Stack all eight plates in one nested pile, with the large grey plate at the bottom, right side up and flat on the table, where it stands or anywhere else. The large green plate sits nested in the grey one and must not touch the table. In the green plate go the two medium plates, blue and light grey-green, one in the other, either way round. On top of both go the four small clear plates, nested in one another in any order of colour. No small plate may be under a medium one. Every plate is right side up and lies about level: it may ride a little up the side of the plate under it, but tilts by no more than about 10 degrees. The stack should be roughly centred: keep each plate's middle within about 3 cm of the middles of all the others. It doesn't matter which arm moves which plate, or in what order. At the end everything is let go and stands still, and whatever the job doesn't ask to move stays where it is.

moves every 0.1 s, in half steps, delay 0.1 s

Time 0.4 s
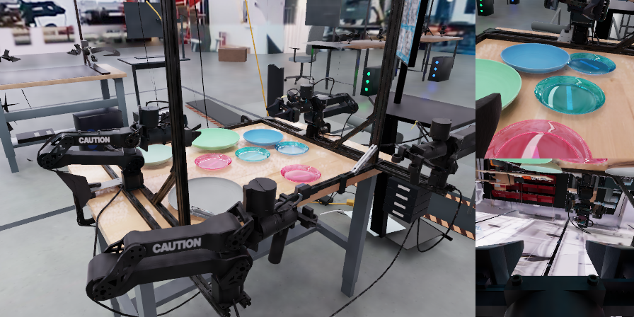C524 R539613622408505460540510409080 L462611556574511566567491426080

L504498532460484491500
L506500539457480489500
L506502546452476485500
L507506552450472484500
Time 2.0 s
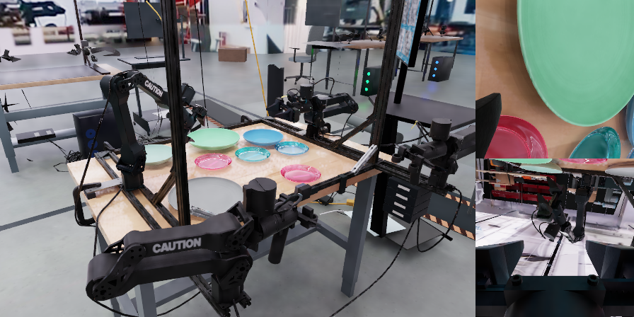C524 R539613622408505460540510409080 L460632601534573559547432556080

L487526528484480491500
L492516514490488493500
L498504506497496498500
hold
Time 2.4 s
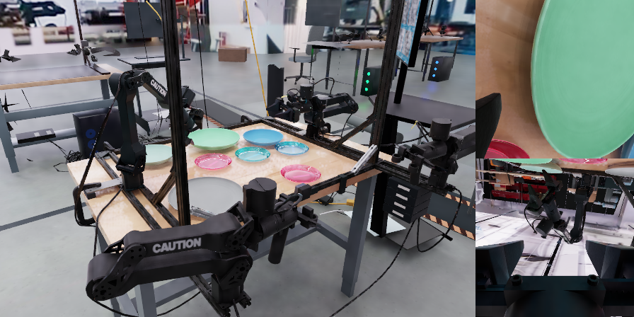C524 R539613622408505460540510409080 L458637606532577556536436568080

hold
hold
hold
L499512502500498500460
L500524500500498500460
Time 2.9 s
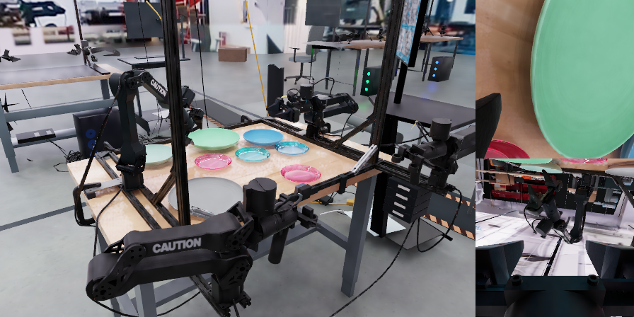C524 R539613622408505460540510409080 L458637606532577556536436568074

L498532499500498500468
L499528502500500500487
L500528503
L503530507
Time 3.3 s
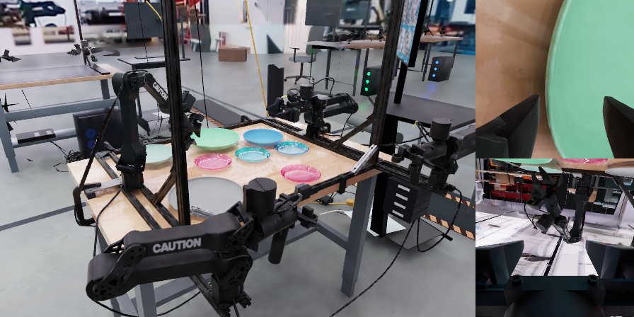C524 R539613622408505460540510409080 L458643606531577556536436568036

L503530507
L504528505
L505526506
L506528509
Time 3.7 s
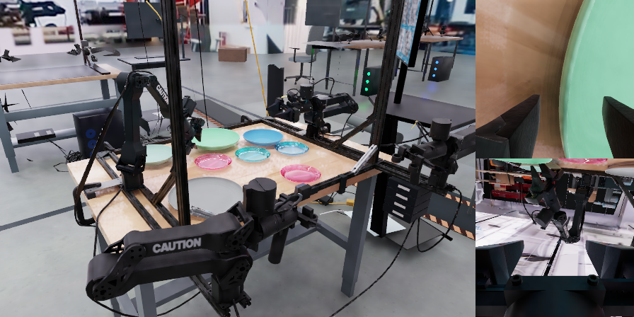C524 R539613622408505460540510409080 L458648607531577556536436568036

L504518508500500500483
L504508505500500500483
L502502504500500500478
L502502501500500500486
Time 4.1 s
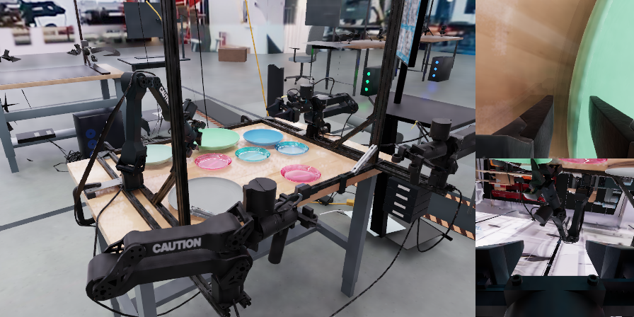C524 R539613622408505460540510409080 L459651609531577556536436568017

L500500500500500500487
L497500500500500500493
L500490500500500500494
L500482500500500500494
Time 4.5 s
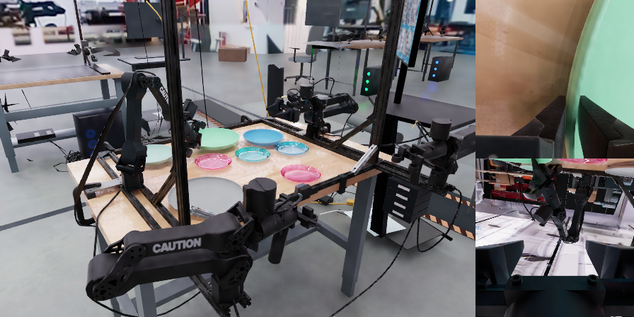C524 R539613622408505460540510409080 L459651609531577556536436568007

L500448500
L502416501
L504406473501514498494
L510412445500528500494
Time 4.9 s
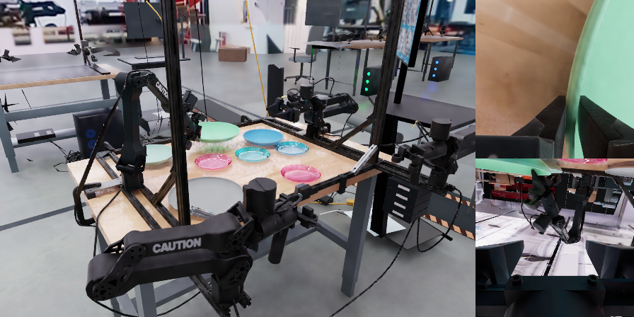C524 R539613622408505460540510409080 L459640608531577555537436568007

L513416430500536500494
L513418430500536500494
L513418430500536500494
L512416432500534500494
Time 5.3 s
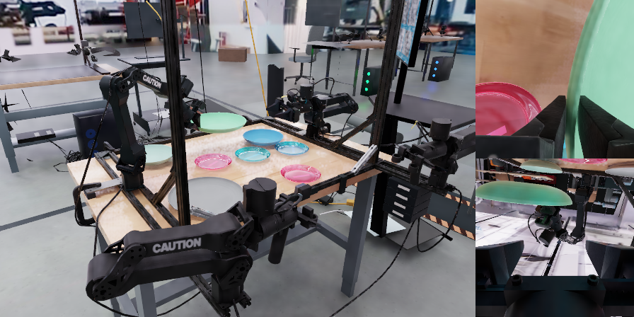C524 R539613622408505460540510409080 L462624595543577546552437558007

L507448459501520498494
L503480485501508498494
hold
hold
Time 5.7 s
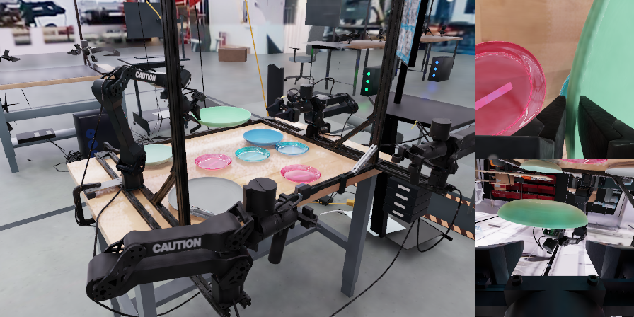C524 R539613622408505460540510409080 L463615588549577540558436551007

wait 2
L502502497500502500494
L502510484498510503494
L502524467497520508494
L504534449497532510494
L504540432497542510494
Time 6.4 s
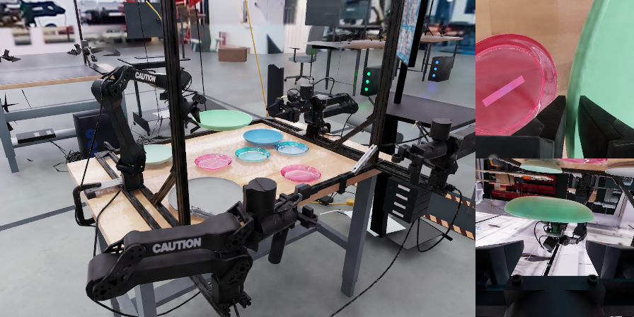C524 R539613622408505460540510409080 L463618584550579535564439546007

L501544420496548512494
L499548408496554512494
L497550402496560509494
L493548397497564505494
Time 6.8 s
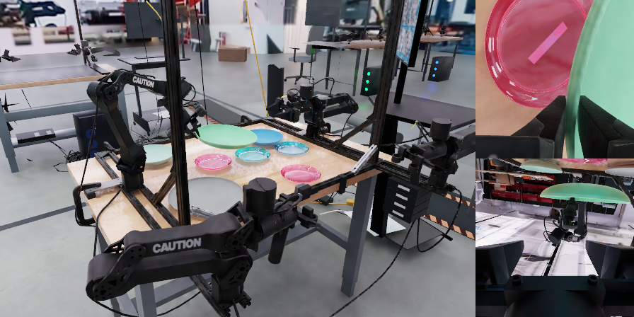C524 R539613622408505460540510409080 L464626568553584515581445522007

L488546393496564502494
L482544391496562499494
L480538394495560497494
L478532400495558494494
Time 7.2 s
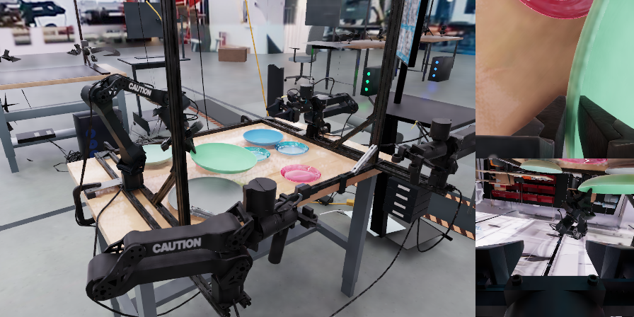C524 R539613622408505460540510409080 L461635546553584488583445487007

L477528408494554491494
L478524418494546491494
L478518430495540489494
L481512444495532489494
